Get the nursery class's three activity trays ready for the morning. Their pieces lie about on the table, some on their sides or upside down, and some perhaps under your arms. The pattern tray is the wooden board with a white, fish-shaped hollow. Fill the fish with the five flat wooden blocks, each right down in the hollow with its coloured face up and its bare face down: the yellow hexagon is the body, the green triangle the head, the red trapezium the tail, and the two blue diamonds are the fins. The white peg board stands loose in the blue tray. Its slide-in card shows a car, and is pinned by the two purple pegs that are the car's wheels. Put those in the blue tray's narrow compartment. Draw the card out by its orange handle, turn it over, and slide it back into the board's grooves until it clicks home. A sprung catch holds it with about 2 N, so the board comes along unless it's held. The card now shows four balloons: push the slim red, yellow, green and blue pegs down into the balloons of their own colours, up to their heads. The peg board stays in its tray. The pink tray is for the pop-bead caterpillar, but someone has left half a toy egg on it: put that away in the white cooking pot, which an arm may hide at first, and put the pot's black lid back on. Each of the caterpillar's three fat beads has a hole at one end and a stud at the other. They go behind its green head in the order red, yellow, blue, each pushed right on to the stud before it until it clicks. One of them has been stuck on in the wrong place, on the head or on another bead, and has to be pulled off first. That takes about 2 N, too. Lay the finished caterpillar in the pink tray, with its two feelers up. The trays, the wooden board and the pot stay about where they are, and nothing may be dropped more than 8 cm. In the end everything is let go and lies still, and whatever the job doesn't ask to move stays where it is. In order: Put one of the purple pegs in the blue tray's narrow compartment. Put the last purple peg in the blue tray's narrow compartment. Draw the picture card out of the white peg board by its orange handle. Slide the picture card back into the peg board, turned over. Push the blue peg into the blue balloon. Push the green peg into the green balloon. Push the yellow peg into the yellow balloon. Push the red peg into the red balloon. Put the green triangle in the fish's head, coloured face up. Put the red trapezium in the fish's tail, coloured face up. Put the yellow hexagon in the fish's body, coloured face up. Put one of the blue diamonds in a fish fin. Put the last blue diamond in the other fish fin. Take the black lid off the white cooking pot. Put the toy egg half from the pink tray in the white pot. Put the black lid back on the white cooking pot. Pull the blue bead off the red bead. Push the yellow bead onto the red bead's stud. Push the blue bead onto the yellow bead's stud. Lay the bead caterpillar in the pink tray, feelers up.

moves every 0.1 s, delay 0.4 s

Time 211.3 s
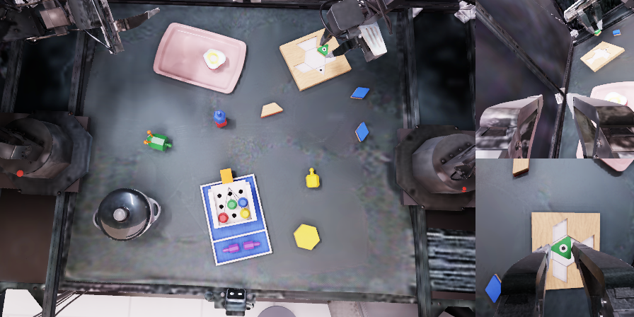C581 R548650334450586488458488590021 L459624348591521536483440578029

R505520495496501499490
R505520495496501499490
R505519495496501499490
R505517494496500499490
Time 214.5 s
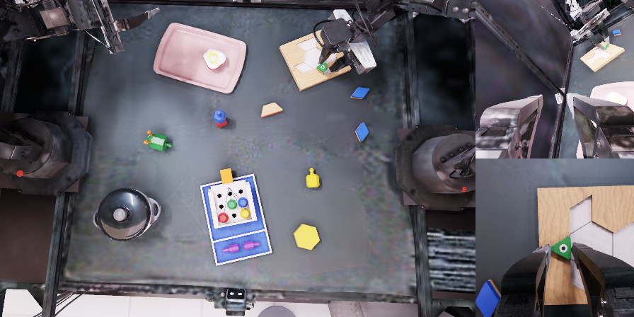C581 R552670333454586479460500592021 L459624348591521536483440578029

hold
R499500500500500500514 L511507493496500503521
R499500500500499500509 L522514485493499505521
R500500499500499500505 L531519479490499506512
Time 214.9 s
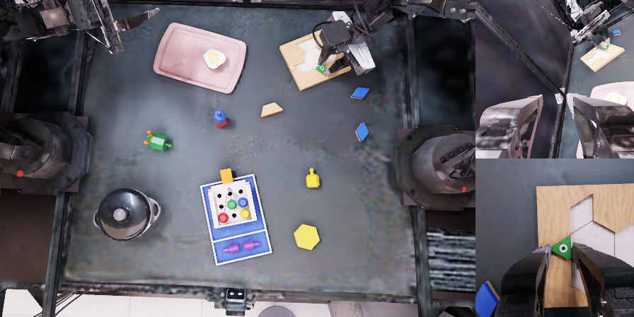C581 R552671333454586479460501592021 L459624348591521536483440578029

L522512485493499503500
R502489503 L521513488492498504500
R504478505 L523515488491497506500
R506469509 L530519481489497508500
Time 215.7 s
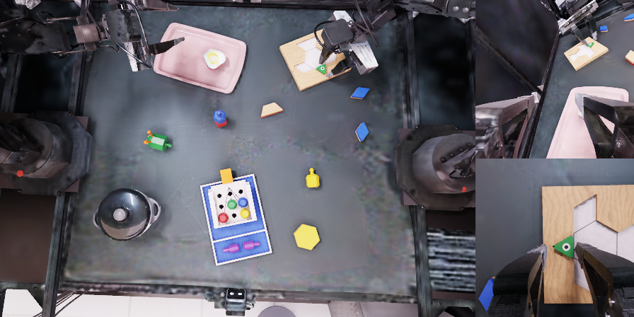C581 R553668333455586477459502591030 L472633339587536534487451586049

R498494506 L530518481489495509500
R499495504 L527515483490495508500
R499497502 L527515482490494508500
R500498502 L529516483489493509500
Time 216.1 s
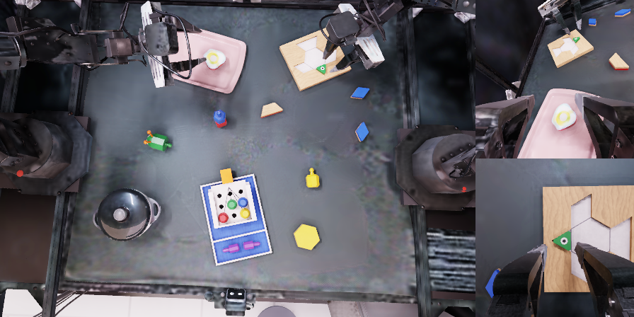C581 R554664334455586478458502591030 L482640332581550532487462592049

L525512484491494508500
L526512483490494508500
L528514483489493509500
L524510486491494507500
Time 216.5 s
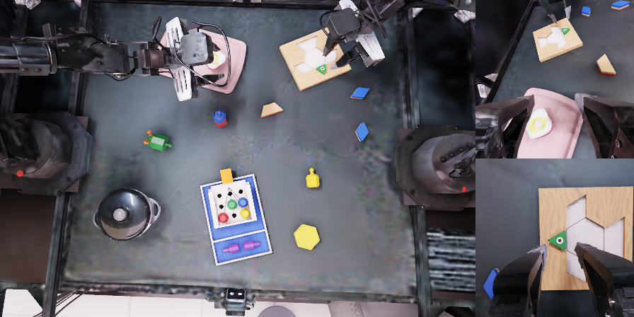C581 R554663335454586479459501591030 L492647326572563530484473595049

L525510483491495506500
L527511483491494506500
L527509484491494506500
L524507485493496505500
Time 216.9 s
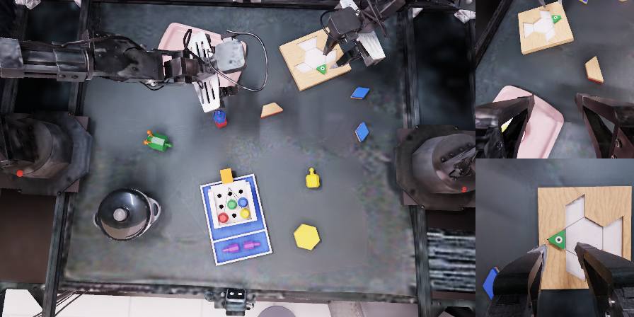C581 R554663335454586479459500591030 L500653320562574526479484596049

L521504488495497503500
L517503490495498502500
L515501491497499502500
L512499494498499501500
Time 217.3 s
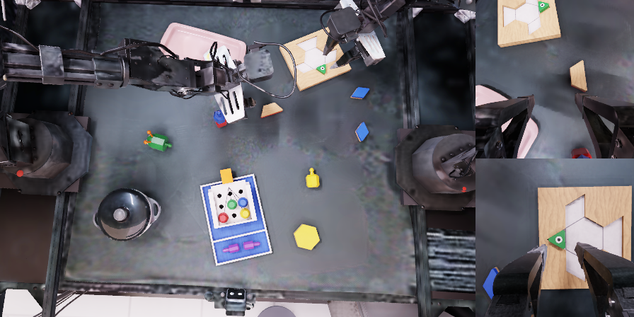C581 R554663335454586479459500591030 L508659314553582522473492596049

L511498494498500501500
L510496495
L509496497499500500500
L508496497
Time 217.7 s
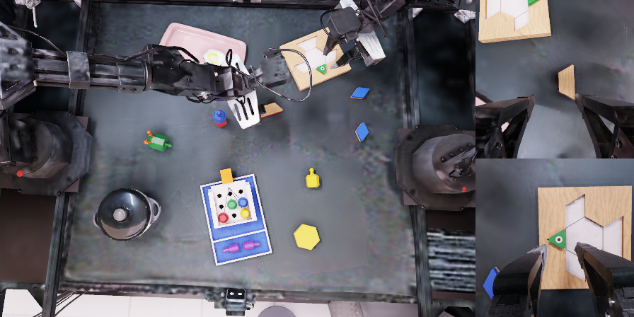C581 R554663335454586479459501591030 L513663311549585518470497595049

L509494496500500500500
L508494496
L506494497
L505492499
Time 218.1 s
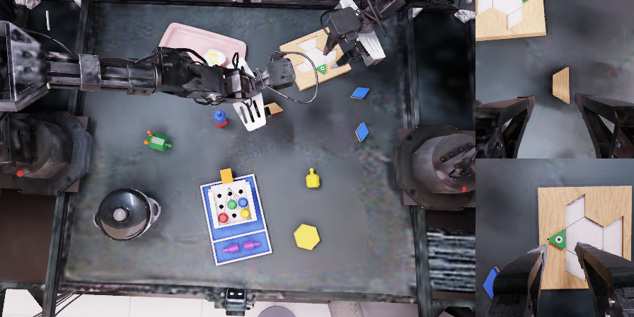C581 R554663335454586479459500591030 L515664309547587516468499595049

L504493501
L504492501
L504492500
L503493500
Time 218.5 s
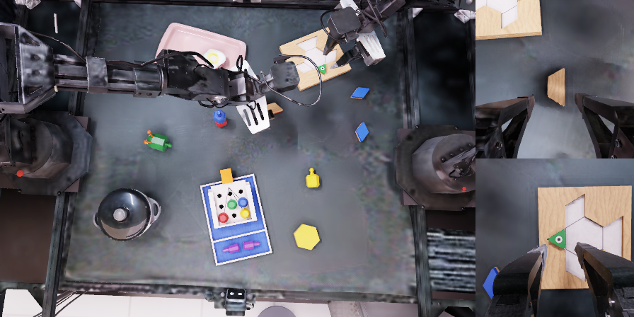C581 R554663335454586479459500591030 L516665308546588516468500595049

L502494500
L502494500
L501495501
L501494501
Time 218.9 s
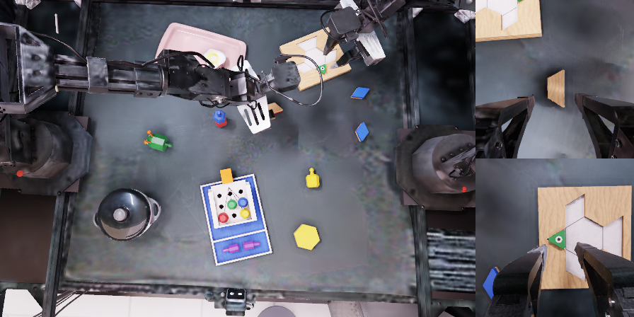C581 R554663335454586479459500591030 L517665308546587516468499595049

L501496500
L501496500
L501498500
L500499500
hold
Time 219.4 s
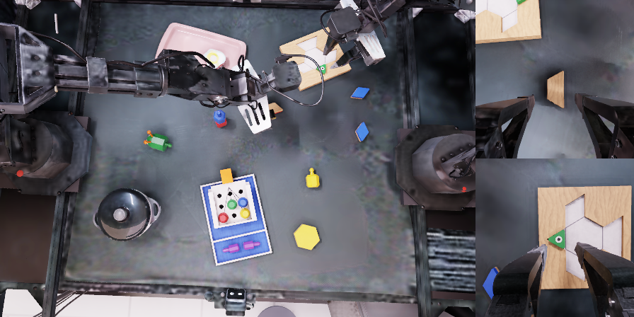C581 R554663335454586479459500591030 L517664308546587516468499595049

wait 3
L503513501
L505522503
L505528504
L502528504
L502523503
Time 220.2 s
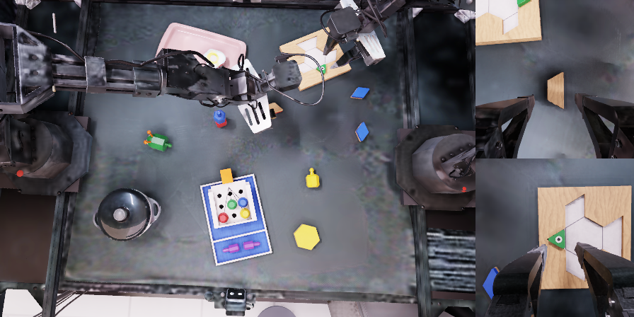C581 R554663335454586479459500591030 L518663308547587516468499595049

L500517503
L499513503
L498511503
L498510503
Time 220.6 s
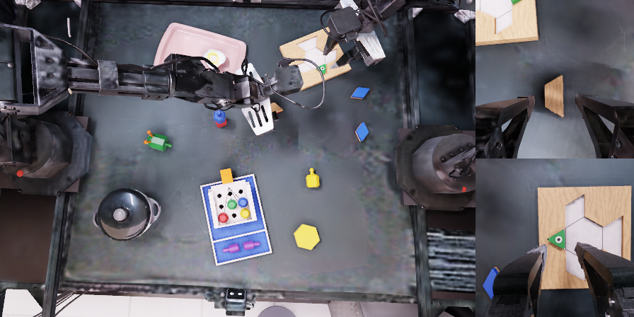C581 R554663335454586479459500591030 L520668308548586516469499595049

L498510502
L497510502
L498507502499499501492
L498505502499499501492
L499502502500500501484
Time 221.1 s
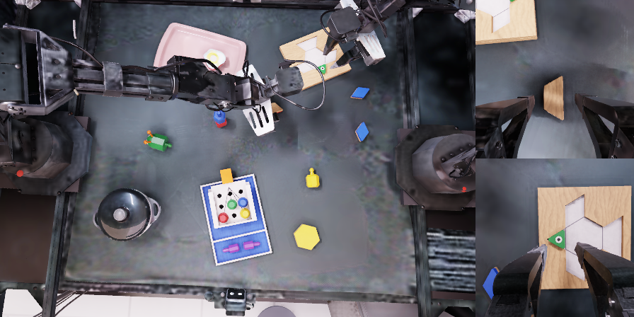C581 R554663335454586479459500591030 L520670308548586516469499595049

L499501503500500500484
L499501502500500500484
L499500501500500500484
L499500501500500500484
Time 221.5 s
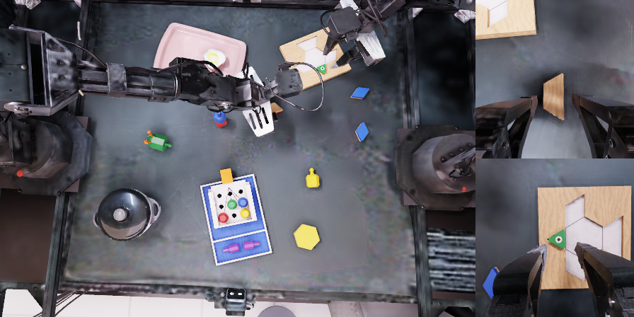C581 R554663335454586479459500591030 L520672308547587516469499595040

L499499499500500500485
L499500500500500500492
L499500500500500500492
L499488499500500500492
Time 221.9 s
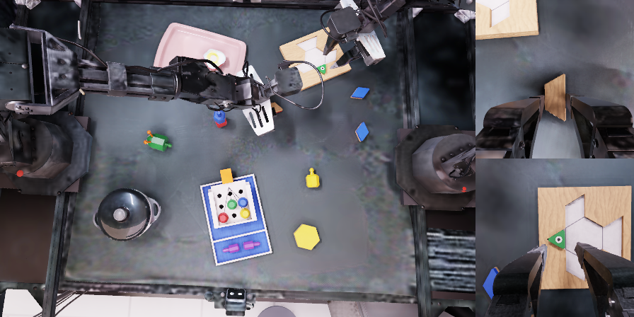C581 R554663335454586479459500591030 L520672309547587516469500595025

L499474499
L500474499
L504479500
L505487500
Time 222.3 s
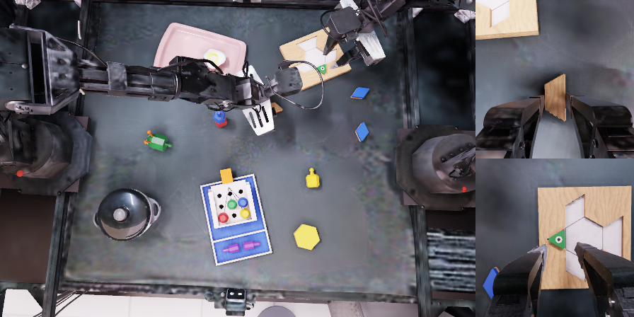C581 R554663335454586479459500591030 L520672309547587516469500595025

L505488500
L505488500
L504489501
L504490500
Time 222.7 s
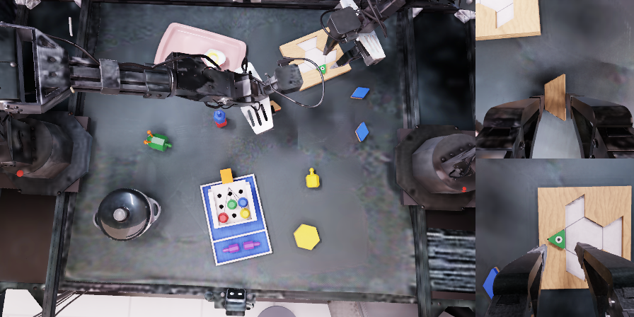C581 R554663335454586479459500591030 L519669309545588516469499595025

L503494499
L501497499
hold
hold
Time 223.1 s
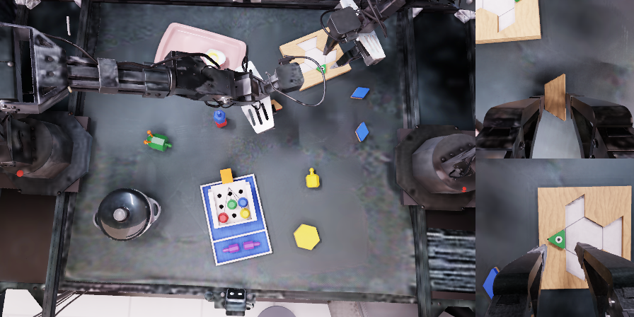C581 R554663335454586479459500591030 L519667309546587516469499595025

hold
hold
hold
R495497497508499500520 L496493501493499501490
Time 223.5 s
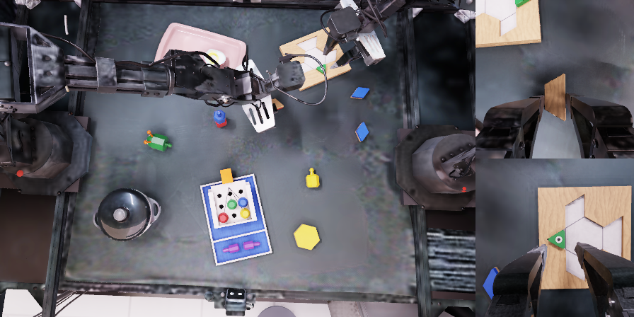C581 R554663335454586479459500591030 L520666309547587516469499595025

R491494494516497500520 L491485503487498502490
R487490489521495501512 L489482506482498502490
R486490486522494501500 L490482509481497501490
R488491488522494502500 L491486507481498499490
R488492488522494502500 L492488505480499498490
R487495488522493503500 L492491504480499497490
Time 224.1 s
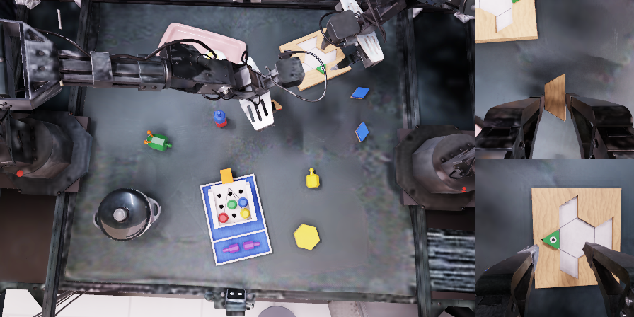C581 R552661336454588489459489590049 L518663308545589508470507595025

R487496487522493503500 L492492505480499497490
R487496487521493503500 L493493504481500495490
R487497487521492503500 L494493503481500494490
R487497487521492504500 L493495502481500494490
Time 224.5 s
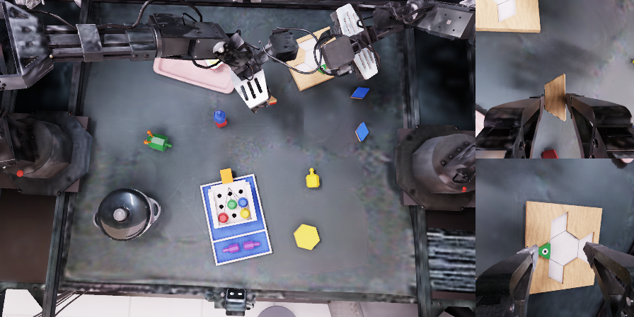C581 R547657333451587511454464581049 L514659310545589488470528591025

R486497487521492505500 L492498503481499494490
R485497487521492505500 L491501501481499493490
R485497486521492505500 L490504500481499493490
R485497486521492506500 L490506500481499493490
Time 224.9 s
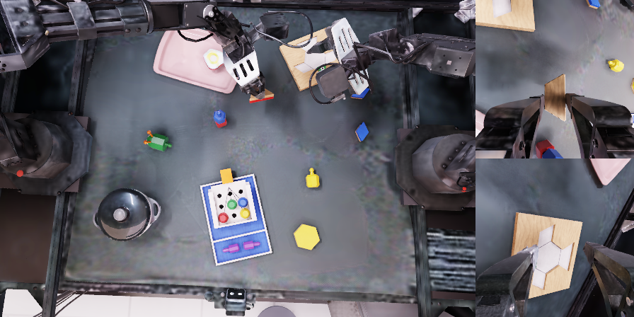C581 R542654330446579529450442564049 L512654312550581469474548584025

R485498485520492506500 L491505500482498492490
R484498485519491507500 L491505500482497491490
R484499484519491507500 L491505501482497490490
R484498484519491508500 L491505502483496490490
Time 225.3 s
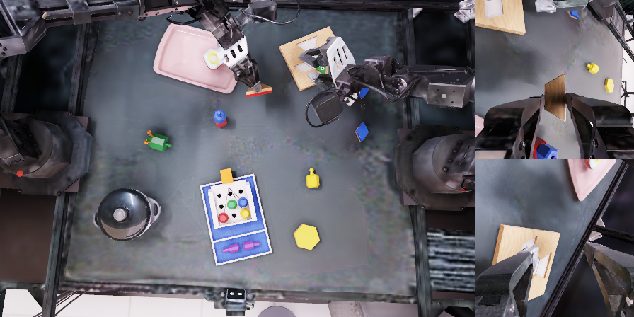C581 R536651326437565542450424542049 L511650313558568455481565573025

R483498483519491508500 L491504501483495490490
R482497482519490509500 L491503501483495489490
R482496482519490510500 L492503501484494489490
R481495480518490511500 L491503503485493489490
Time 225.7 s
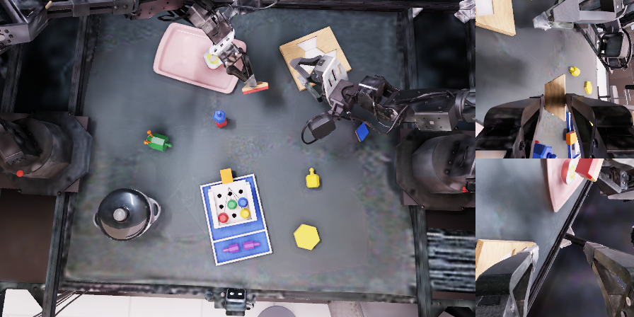C581 R530649323428547550455412518049 L508648314567550446490579561025

R480494479517490512500 L491502502485492488490
R480494479515491512500 L491502502487492489490
R481492481512492511500 L492503502489493492490
R483492483509493510500 L493504502491494494490
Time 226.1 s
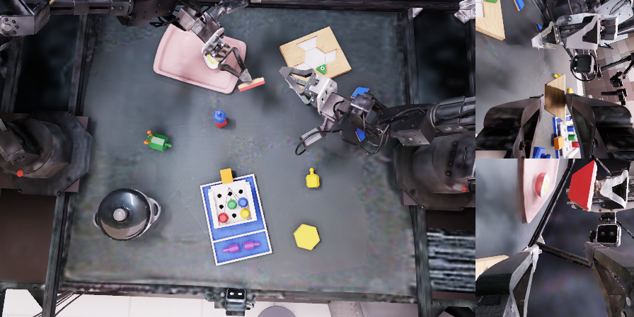C581 R523646319418526552466406493049 L506646315576531443500588547025

R487494486506495507500 L494506501492495496490
R489497492504496504500 L493506501493495496490
R490499495502497502500 L493506501493495496490
R492500499 L493507502494496497490
